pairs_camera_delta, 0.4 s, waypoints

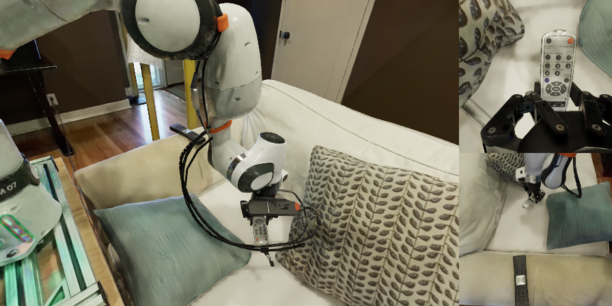R 102 240 782, -4 82 57, -100 -2 -4, 47. Camera 843, 5 -83 -56

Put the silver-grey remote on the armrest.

position x=-82 y=-113 z=+1 rotation rx=-1.4 ry=+13.3 rz=+9.6 grip=-40
